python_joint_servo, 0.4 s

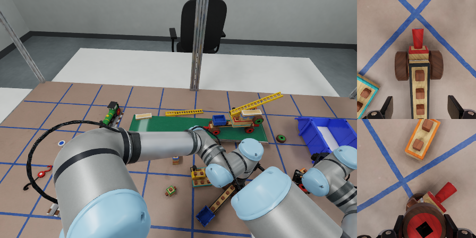R joints 34 -120 152 -127 -88 -25, 255 -491 78, 6 -5 -100, -52 -86 1, 52. L joints -143 -109 -105 -58 90 -7, 223 -158 94, -4 1 -100, -73 -68 2, 72. Camera -110 57 897, 67 3 -74, 6 -100 1
right.servo_j([0.602, -2.099, 2.651, -2.210, -1.530, -0.431])
right.gripper.move(0.052)
left.servo_j([-2.499, -1.896, -1.826, -1.008, 1.577, -0.115])
left.gripper.move(0.072)

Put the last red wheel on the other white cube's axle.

right.servo_j([0.609, -2.090, 2.654, -2.220, -1.531, -0.424])
right.gripper.move(0.012)
